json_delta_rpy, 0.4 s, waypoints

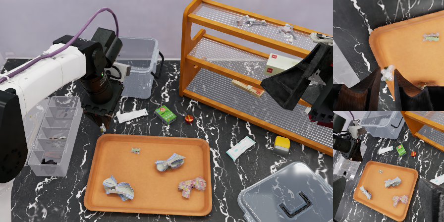R 262 -205 362, 88 43 -21, 28 -82 -49, 92. L 388 156 100, 23 -7 -97, -31 -95 0, 16. Camera -115 -3 734, 65 0 -76, 1 -100 0

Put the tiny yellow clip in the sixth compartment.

{"right": {"position": {"x": -0.1, "y": 0.1, "z": 0.1}}, "left": {"position": {"x": 107.7, "y": 125.8, "z": 10.6}, "rotation": {"roll": -5.4, "pitch": -16.4, "yaw": 16.1}, "grip": 0.10}}
